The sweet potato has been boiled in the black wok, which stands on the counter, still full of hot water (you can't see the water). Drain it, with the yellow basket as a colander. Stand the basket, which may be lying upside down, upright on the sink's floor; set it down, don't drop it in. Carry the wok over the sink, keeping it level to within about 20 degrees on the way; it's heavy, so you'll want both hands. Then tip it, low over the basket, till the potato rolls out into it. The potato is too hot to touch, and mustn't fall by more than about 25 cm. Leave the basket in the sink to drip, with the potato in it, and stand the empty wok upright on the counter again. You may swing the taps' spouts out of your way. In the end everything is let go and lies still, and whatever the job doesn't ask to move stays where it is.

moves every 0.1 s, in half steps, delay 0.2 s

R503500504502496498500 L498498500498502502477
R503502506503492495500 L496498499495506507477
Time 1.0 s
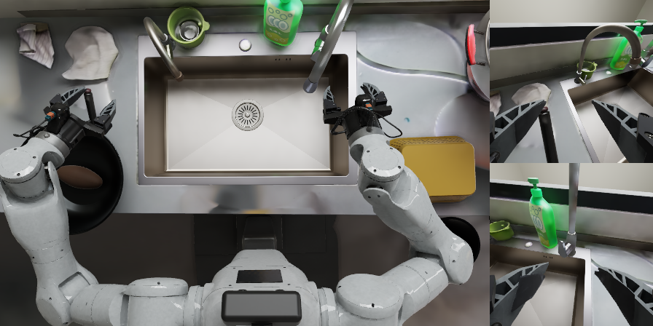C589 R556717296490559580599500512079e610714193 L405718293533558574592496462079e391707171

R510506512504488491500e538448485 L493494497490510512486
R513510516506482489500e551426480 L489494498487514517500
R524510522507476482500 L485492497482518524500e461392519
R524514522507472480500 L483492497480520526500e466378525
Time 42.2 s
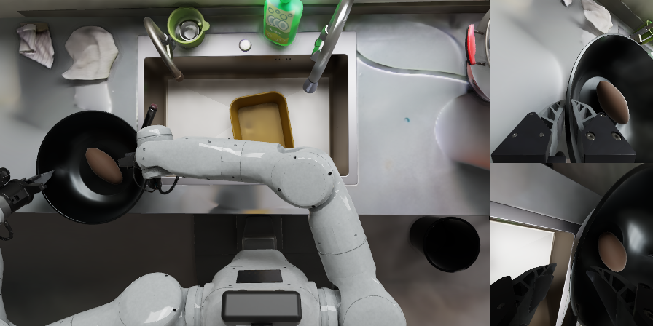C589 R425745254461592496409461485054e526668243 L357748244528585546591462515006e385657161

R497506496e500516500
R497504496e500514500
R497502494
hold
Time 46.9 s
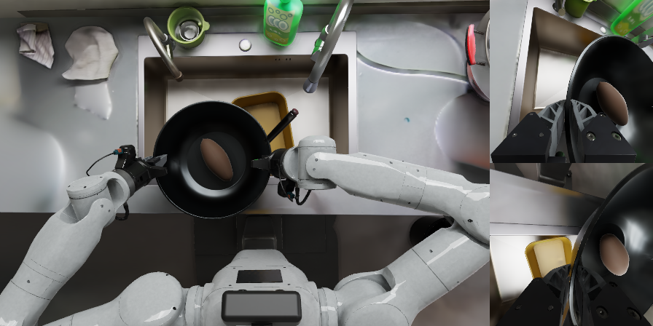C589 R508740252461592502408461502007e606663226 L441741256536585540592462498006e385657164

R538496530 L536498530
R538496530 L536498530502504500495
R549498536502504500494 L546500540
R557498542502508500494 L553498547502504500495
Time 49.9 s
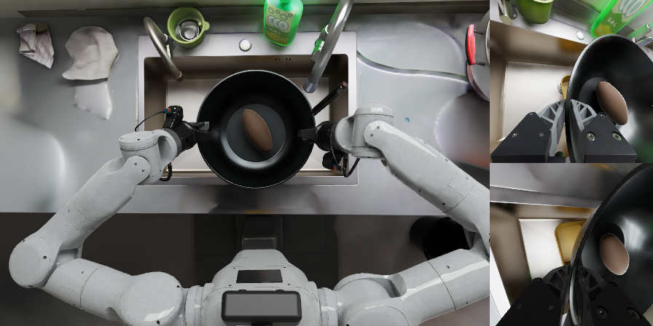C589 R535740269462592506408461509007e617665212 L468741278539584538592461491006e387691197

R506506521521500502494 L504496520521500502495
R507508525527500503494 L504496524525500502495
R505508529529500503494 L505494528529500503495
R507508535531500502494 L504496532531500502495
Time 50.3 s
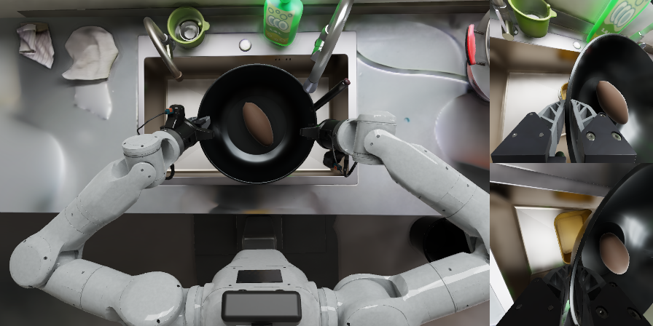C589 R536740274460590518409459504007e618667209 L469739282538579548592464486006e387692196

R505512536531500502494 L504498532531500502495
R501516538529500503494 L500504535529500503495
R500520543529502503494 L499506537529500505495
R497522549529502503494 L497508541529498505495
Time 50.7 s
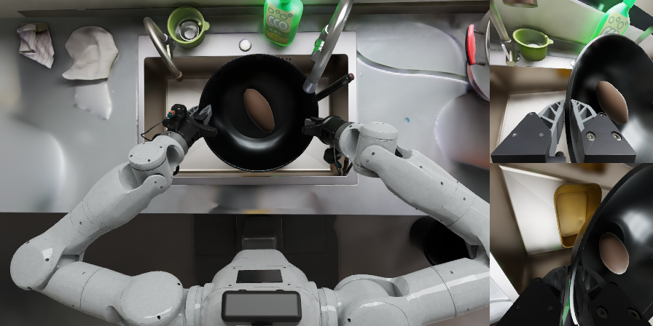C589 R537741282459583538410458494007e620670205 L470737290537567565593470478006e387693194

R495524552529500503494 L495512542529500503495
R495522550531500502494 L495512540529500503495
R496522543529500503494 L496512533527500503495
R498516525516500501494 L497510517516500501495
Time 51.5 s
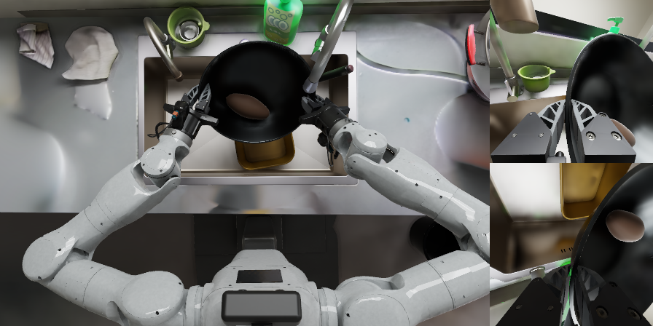C589 R535747299456561566411460478007e618675209 L468738304534538586594485469006e389699194

R498500521517502503494 L498498511516500501495
R499502516514502501494 L499500508514500501495
R498502513512500500494 L499502506510500500495
R500500512514500501494 L501498504512500500495
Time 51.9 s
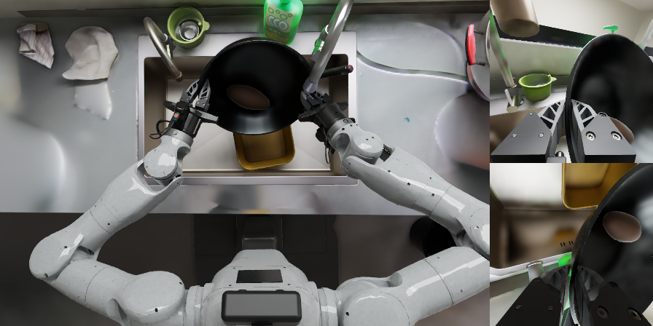C589 R535748303455552573412461473007e617677211 L468737307534528590594490468006e390703193

R499498514516500501494e496518503 L501494504514500501495
R500498512513500502494 L500498502511500502495
R499498508509502502494 L500498500508500501495
R499494508508502501494 L500498500508500501495
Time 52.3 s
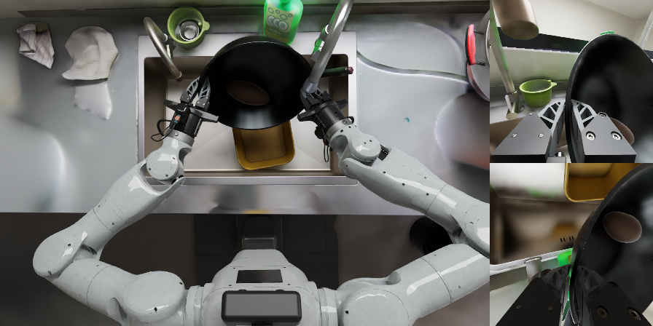C589 R535748305455545577412464469007e617679212 L468737308534520592594493467006e391704193

R499494506
R501496504
R501496504
R501496504
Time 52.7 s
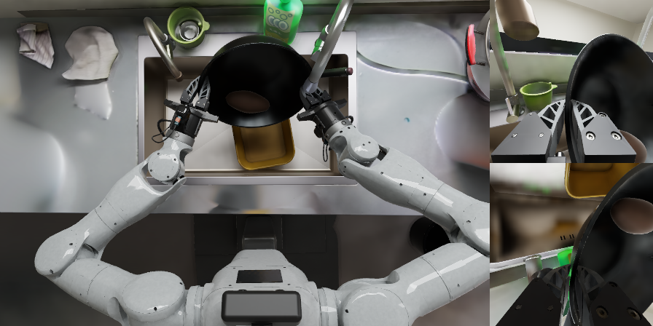C589 R535748306455542579412464469007e616680212 L468736308534517593594495467006e391705193

R501496504
R501496504
R501496504
R500496502
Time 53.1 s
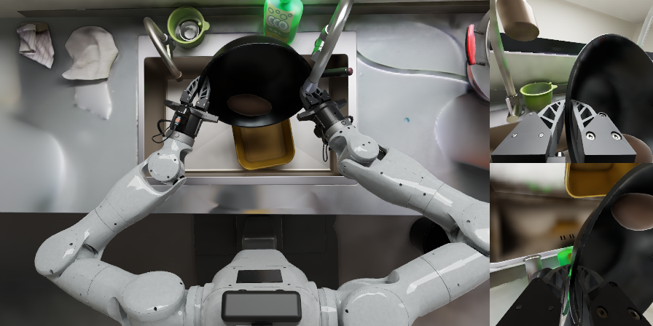C589 R535748306455542579412465469006e616681212 L468736308534517593594495467006e391705193

hold
hold
R502496502502500502494 L504498497
R506496501504500501494 L505498495504500499495
R512496498508500501494 L513496492508500501495
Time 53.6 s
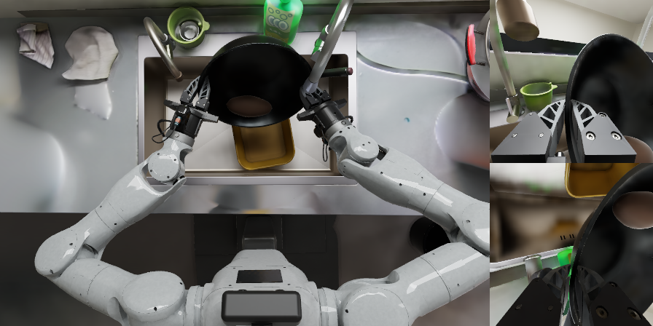C589 R535748306455542579412465468006e616681212 L468736308534516593594495467006e392705193

R517500493511500502494 L518498488510500500495
R519502490511500502494 L520500486510500500495
R517502491511500502494 L517500485508500501495
R515500491508500501494 L516500487508500501495
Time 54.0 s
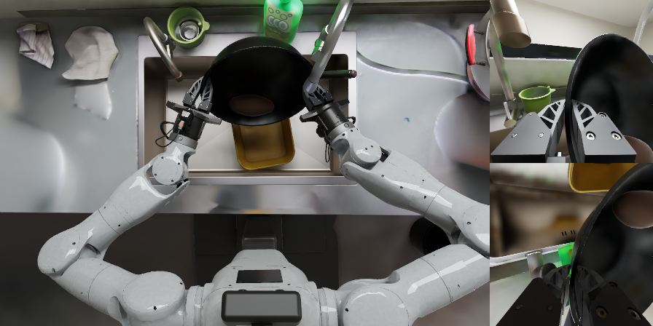C589 R537746306455536582412466466006e617681211 L470735307533510594594498467007e392707193

R509502494 L511502492
R507502495504500501494 L509502494504500501495
R507500495506500501494 L509500492
R509502494506500501494 L511502492504500499495
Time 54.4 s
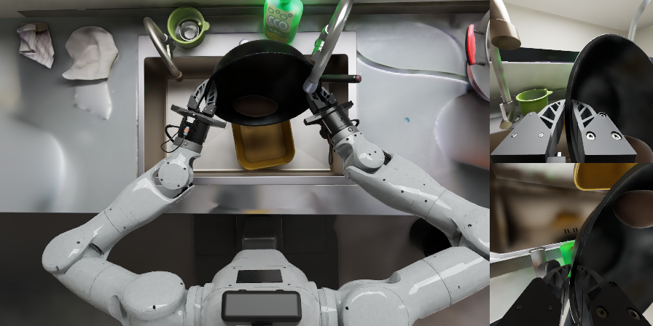C589 R539746305455531583412468464006e618682209 L473734305533505594594500467007e393709193

R507500495 L509500492504500499495
R507500495504500501494 L509500494504500501495
R507500495 L509500494504500501495
R503502495 L505502495
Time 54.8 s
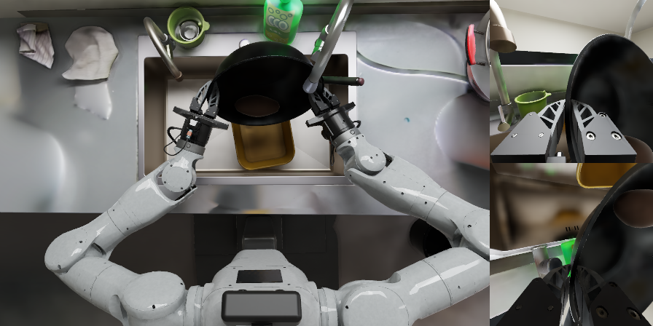C589 R541746304455527585412469463006e618682208 L474734304533502594594501467007e394710193

L502502498
hold
hold
R499500496502500500494 L501500496502502500495
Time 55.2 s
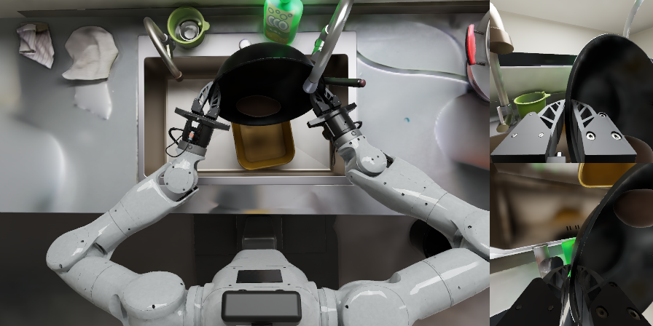C589 R541746304455526585412469463006e618682207 L475734304533501594594502467007e395711193

R499500496 L501498494504502499495
R501500494506500501494 L502498491506500501495
R502498491509500502494 L504496487509500502494
R502496489510500500494 L505496485510500500494
R502494487512500500494 L505494481510500500494
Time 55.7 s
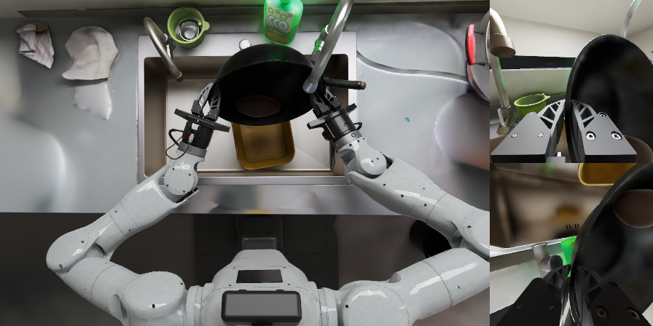C589 R542745303454523586413470462006e618683207 L475733302533498594594504467007e394711192

R504494487513500502494 L505494481511500502494
R503496485513500502494 L505496481511500502494
R502496487513500502494 L505496481512500500495
R502496487512500500494 L503498481510500500494
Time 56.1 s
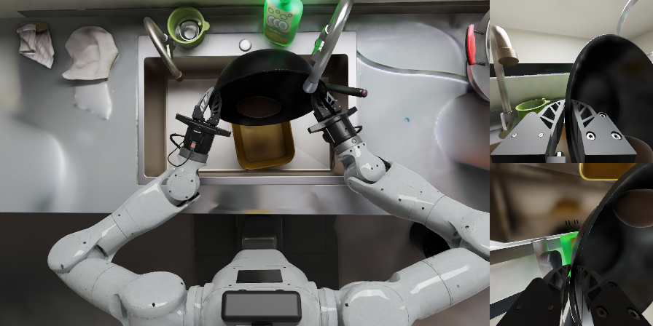C589 R542744301454516588413472459006e618684207 L476731299533490594594507467007e395712191

R501500492506500501494 L502500489
R499500494506500501494 L501500492504500501495
R499496494508500501494 L500498490506500501495
R499496494506500501494 L500500490506500501495
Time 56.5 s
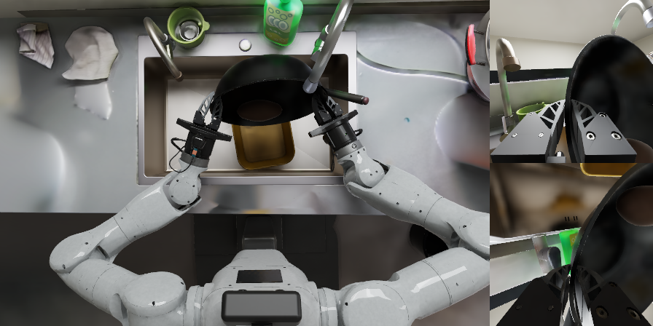C589 R542743299454509588413475458006e618685207 L476730296533484593594510468007e395712190

R501498494506500501494 L502500489506500501495
R501498492508500501494e502514489 L502500487506500501494
R501502494e502514487 L502504491
R501502496 L503504493502500500494
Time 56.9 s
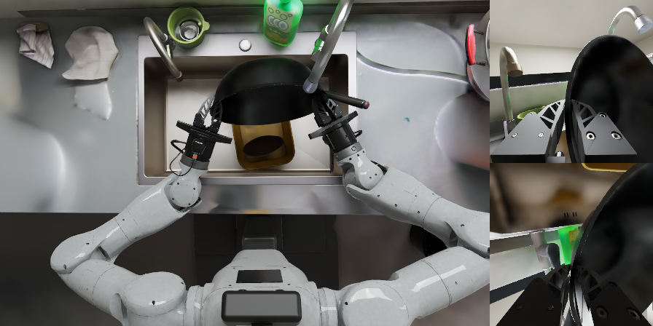C589 R542742298454504589413476456006e618686207 L476728294533479592594512469007e395713189

R501498496504500499494 L501502494
L501502496
hold
hold
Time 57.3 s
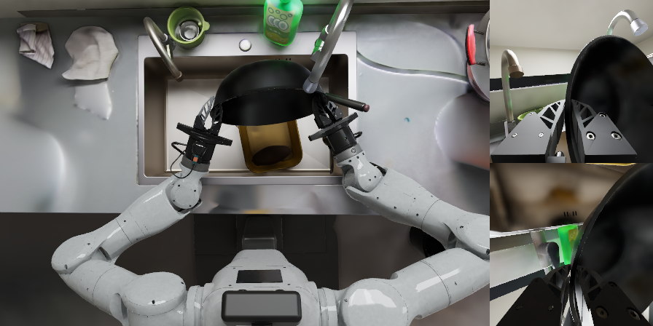C589 R543742297454503589413478456006e618688205 L476728293533477591594513469007e396713189

hold
hold
hold
R496502503496500499494 L498506502496500501495
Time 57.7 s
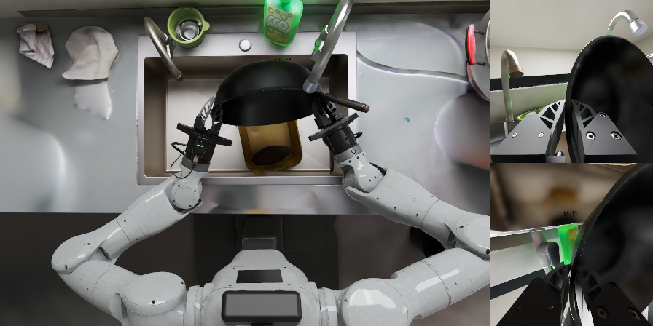C589 R543742297454502589413478456006e618688205 L476728293533477591594513469007e395713189

R494504503490500500494 L495508507492500499495
R489506508482500499494 L491508516484502499495
R486504511477500498494 L488506523477502498495
R483500515471498497494 L483504528471500499495
R481502516467498498494 L481508532467500498495
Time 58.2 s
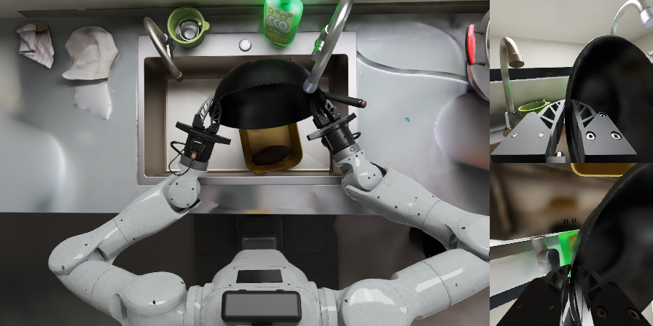C589 R541745297454512588413474458006e619686205 L475732295533487593594508468007e394711189

R481498518467500498494 L480504534467502496495
R479498516465500498494 L478506535467502496494
R480494512467500498494 L481502528469500498494
R481490508467500498494 L482500522469500498494
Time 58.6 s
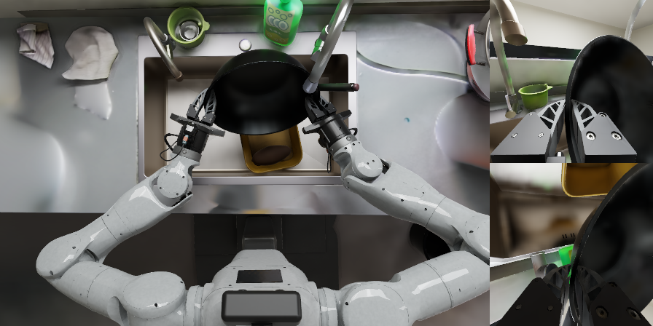C589 R538748299455536582412466466006e619683206 L471737300534512593594497467007e391705190

R486486490465498496494 L487496506467500496494
R490480479467498496494 L491490494467500498494
R497474464467500498494 L498482478467500498494
R499470453465500498494 L500480469467500496494e493482495
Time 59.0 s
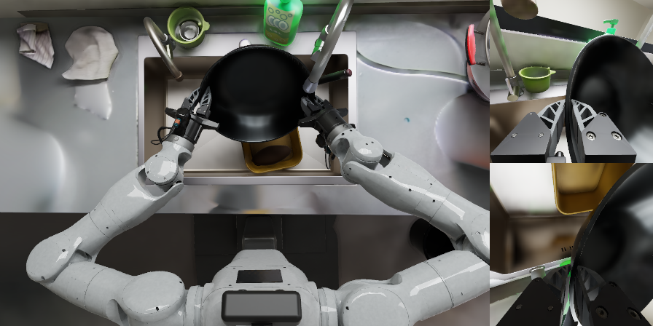C589 R535749298456558569411461477006e619679207 L468741302534536587594486469007e389701192

R503468451465498498494 L504480465469500496494e493486497
R503468449467498498494 L503480463469500496494
R496472446465498496494 L497484460467500498494
R490472447465498496494 L490484459467500498494
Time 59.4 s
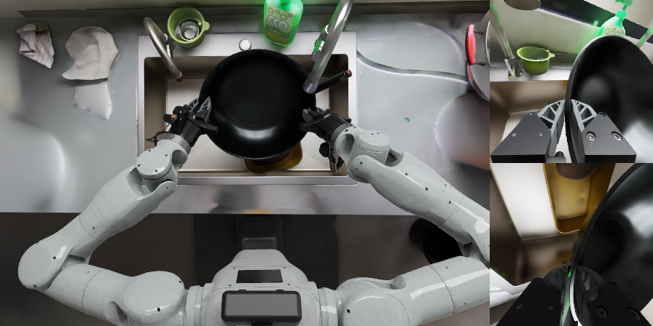C589 R536746288458575551410458488006e620675205 L469740294535557574593475474007e387697191

R478476447467498498494e493496518 L478488457467500498494
R467480445467496498494e489498527 L469494455467498496494
R459486443467496498494 L458500451469498498494
R453488444469496498494 L452502450471498497494
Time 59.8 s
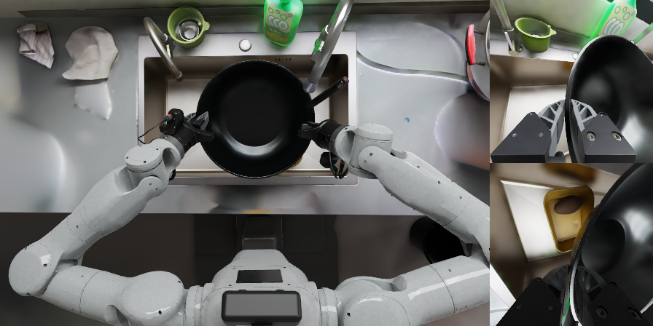C589 R534742276460587529409458500006e619673206 L467740283537574557593467482007e386691191

R465490466482496499494 L464496472482498499494
R462492472488494500494 L461496475490496500494
R451492464487494498494 L451498464489496498495
R450496462487494498494 L450500462488496500495
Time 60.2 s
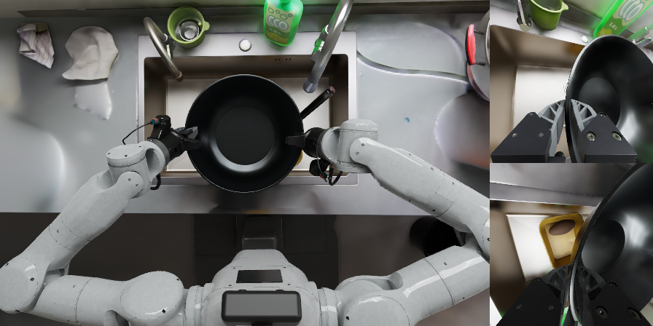C589 R527740267461591512408460506006e616672213 L459741274538582543592463489007e383682186

R449498467494494499494 L449500465494496499495
R443498468496492501494 L442500462498496498495
R436498463496492501494 L435500455496494501495
R459500475498494500494 L458502471
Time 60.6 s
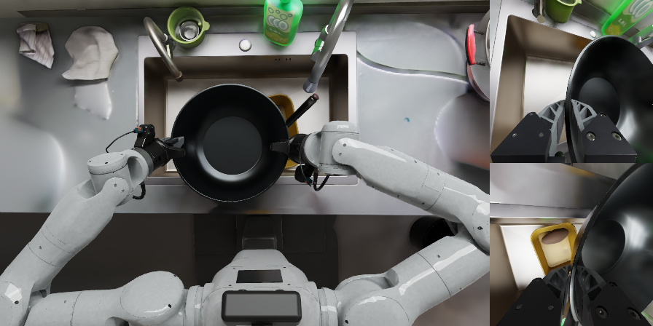C589 R517740261462592506408462507006e611671220 L449741267538584540592462493007e382668177

R459500475500494500494 L458502473e517438472
R446498473500492500494 L447500469500496500495e526426465
R435500465498490500494 L433500457498492500495
R456500473498494500494e473512527 L456502470498494500495
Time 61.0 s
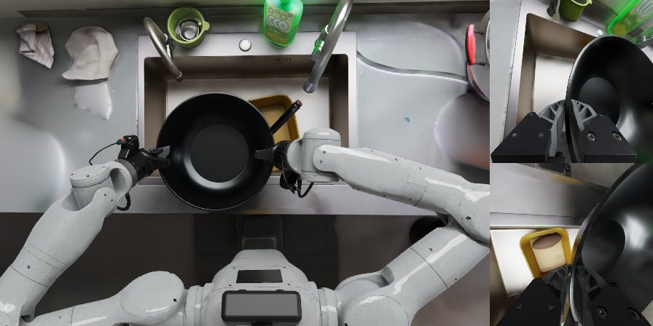C589 R508739257462592504408462505006e606671226 L440740260537584540592462495007e385653169

R454500480498494502494e467514529 L453500478498494500495
R440500483498492502494 L439498479
R425500481500492502494 L426498473500494500495
R452498484500494500494 L452500482500494500495
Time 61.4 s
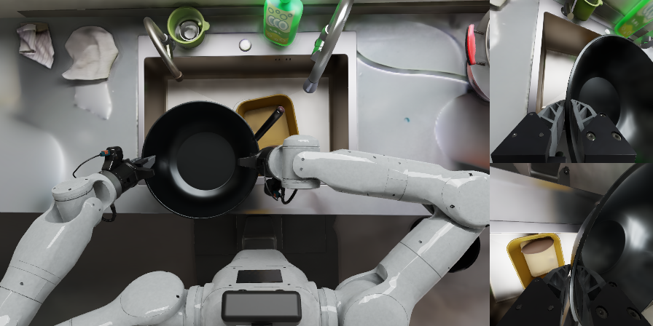C589 R498739253462592503408462502006e599672233 L430741254535584540593462498007e390643163

R451498491498494500494 L451500489500494498495
R436498496498492502494 L437498491500494498495
R422498496500492502494 L421496490500492500495
R450498495 L450498493
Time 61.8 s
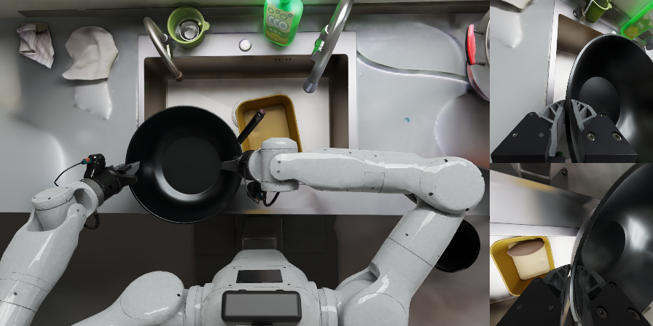C589 R487739251462593502407462499006e590673240 L419741250534584541592462501007e393639160

R451498497498494502494 L450498495500494500495
R437498499498494500494 L438498495500494500495
R420498498498492502494 L422496494500492500495
R449498497498494502494 L448498495
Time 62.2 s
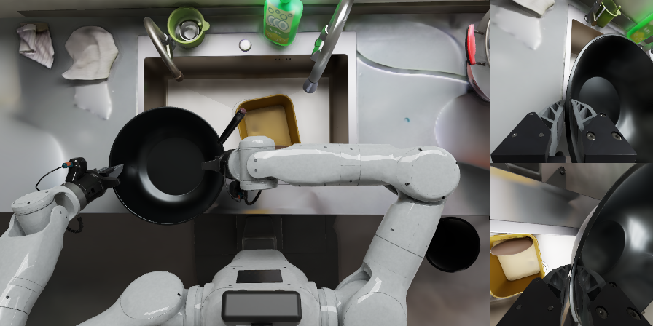C589 R476739251462592501408462496006e579673245 L408741249533585542592462504006e394637158

R448500495498494502494 L450500495
R435500498498494500494 L436500494500496500495
R420500498500494500494 L422500494500492500495
R451500497 L451500497
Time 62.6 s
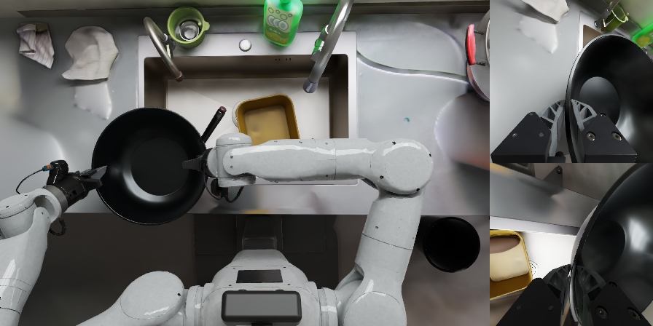C589 R464739252462592499408462494006e568673248 L396741248532585543592462506007e394638158

R451500497498494502494 L453500497
R436502498498494502494 L438502497500496498495
R420502496498494500494 L422502496500494498495
R448500495 L451500497
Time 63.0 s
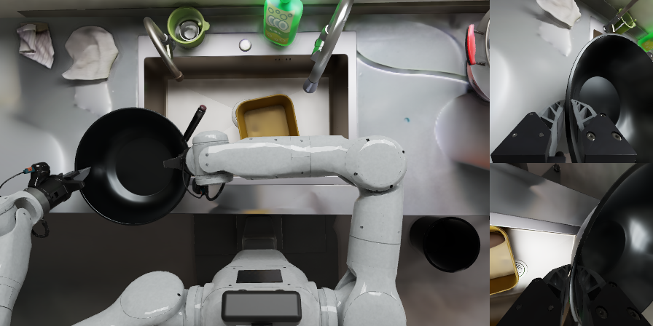C589 R453740253462592499408462491006e556674249 L385741247531585544592462508007e393639160

R450500495498494502494 L453500497500496500495
R438502497498494502494 L440502497500496500495
R424502498498494502494 L426502495500494500495
R432506496 L434504496500494500495
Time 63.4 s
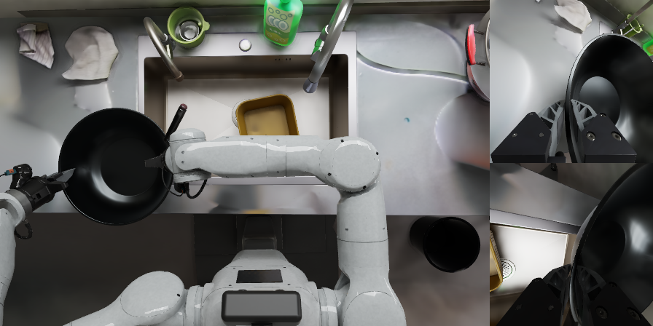C589 R442740253462592498408462489006e545674249 L374741246530585544592462510006e391642162

R444508496 L447508498
R454508494498496500494 L457508498502496498495
R471504495 L473504499
R480510493 L482508499
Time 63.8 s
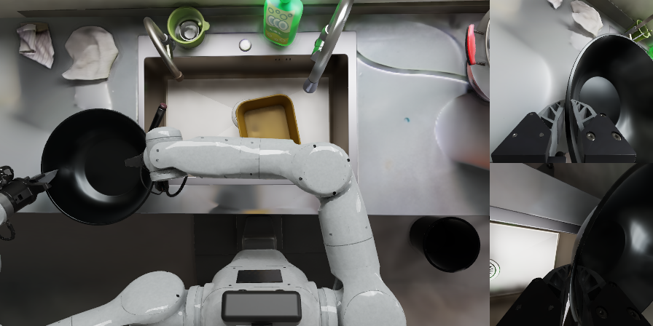C589 R430741254462592497408462488006e533675246 L362743245528585545592462513006e388645165

R485516495 L486514501
R485516495 L486514501
R489510494 L490506500
R491508494 L494506501
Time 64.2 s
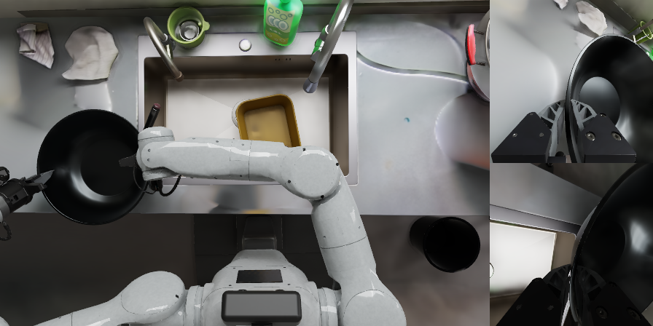C589 R426744254462593497408462487006e529676245 L359745245529584545591462513006e387648167

R493510495 L494508501
R493512495 L494510501
R493510493 L494508501
R493508493 L496506499
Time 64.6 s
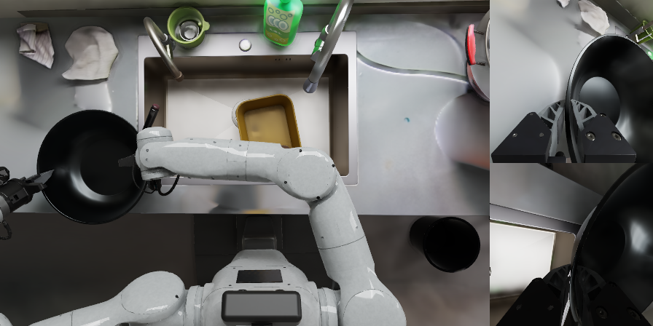C589 R425746254462593497408462487006e527677244 L358747245529584545591462513006e386649167

R493508493 L496506499
R495506493 L498504500
R497504494
R497504494 L500504498
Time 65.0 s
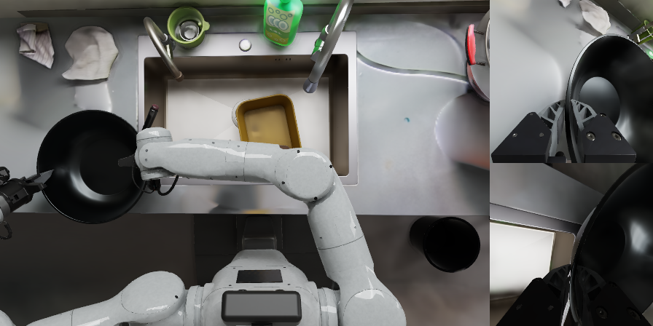C589 R424747254462592497408462487006e527678244 L357748245528584546592462513006e386650168

R499504494 L500504498
R499504492 L502504498
R499504492 L502504498
R499504494 L502504498
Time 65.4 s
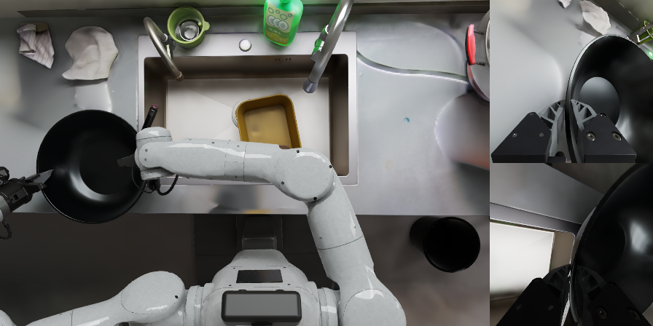C589 R424747254462592497408462487006e526678244 L357748245528584546592462513006e386651168

R499504494 L502504498
R499504494498498500540 L502504498498498500540
R499504494500498500540 L502504498498498500540
R501504496500498500532 L500500500500500500533
R501502496500498500512 L496496503500500500513
L496496501
L498496502
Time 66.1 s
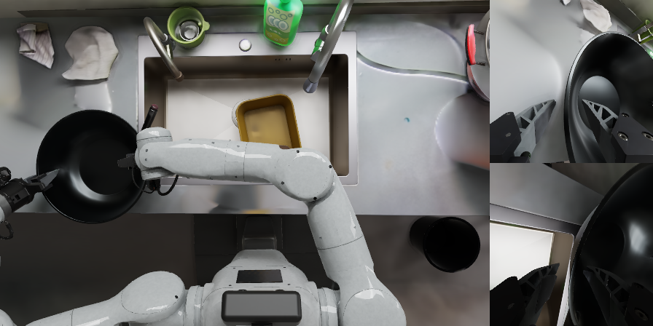C589 R424747253461592496409461487046e527678244 L357749245529584545591461514046e386651168

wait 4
R502494500 L497494496
R506488501 L495490493
R514460501 L488466482
R523436504 L482446469
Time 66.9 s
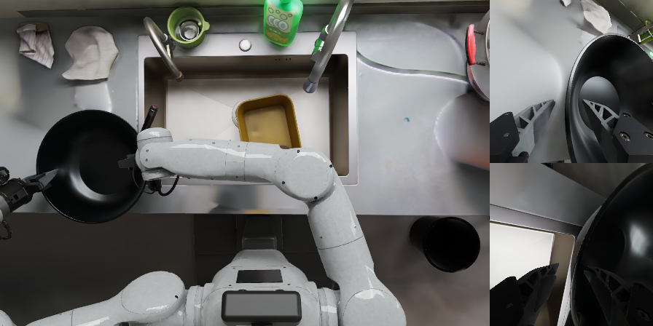C589 R424747253462592496409461486047e527678244 L357748245528584545591462514047e386650168

R528416507 L472430460
R532410506 L472426456
R523428506 L475444464
R515448503 L481462475
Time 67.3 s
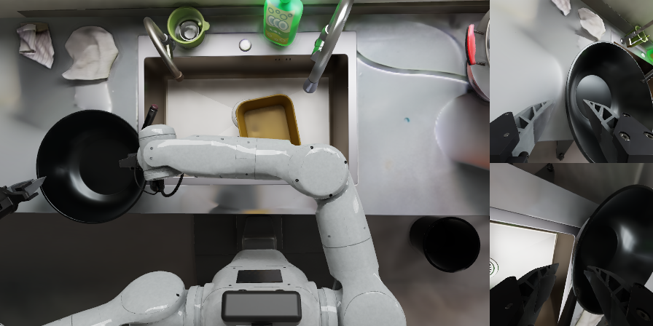C589 R430735253462592495409462486047e532673246 L353736239529584545591461514047e389644165

R506474501 L494484487
R500488502 L497494494
hold
hold
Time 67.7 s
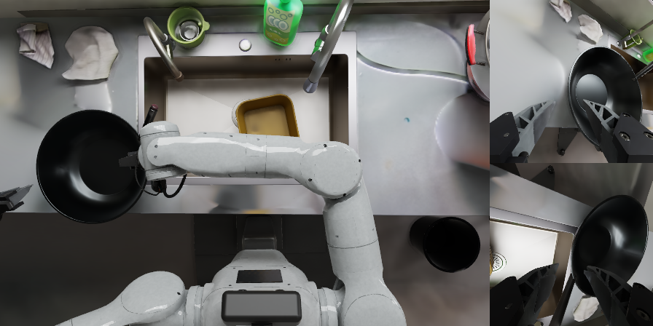C589 R433727254462592496409461486047e536669247 L350729235528584546591462514047e391641164

hold
hold
hold
hold
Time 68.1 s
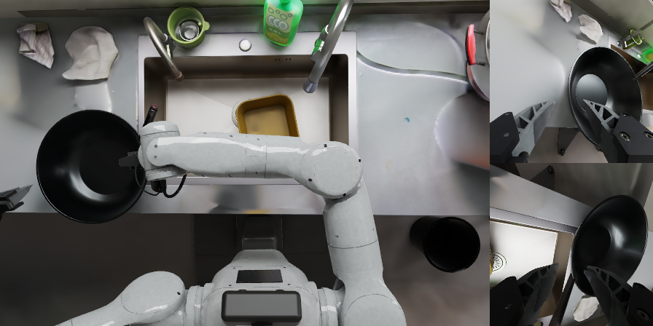C589 R433727254461592496409461486047e536668247 L350729235528584545591462514047e391641164

hold
hold
hold
hold
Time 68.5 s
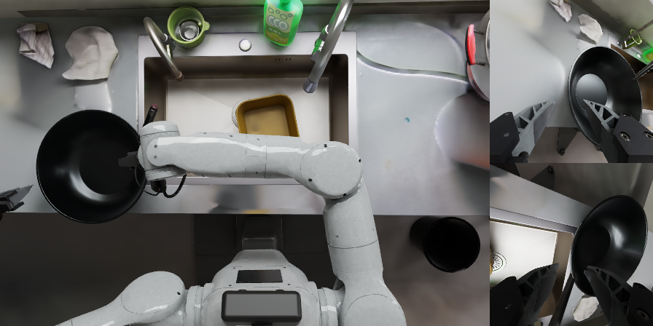C589 R433726254461592496409461486047e536668247 L350729234528584545591462514047e391641164

hold
hold
hold
hold
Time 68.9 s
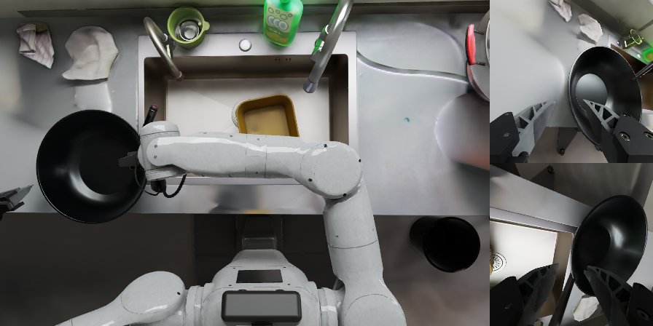C589 R433726254461592496409461486047e536668247 L350729234529584545591462514047e391641164

done
